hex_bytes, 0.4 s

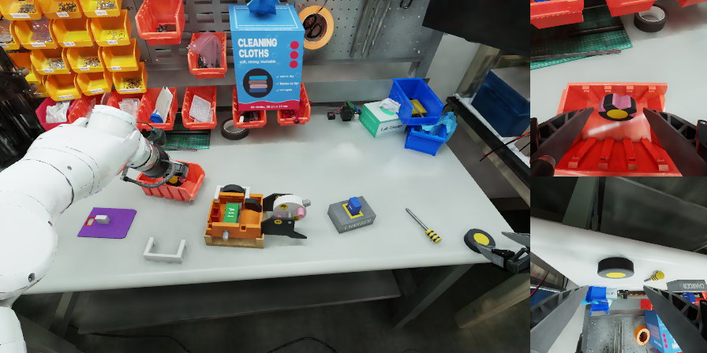R 548 604 371, -27 56 78, -94 0 -33, 83. L -269 597 579, 11 86 50, 97 0 -22, 72. Camera 658, 0 73 69, 100 0 0

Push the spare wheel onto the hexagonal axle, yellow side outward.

8838018C480080080000D88B7FD6FA800800800236
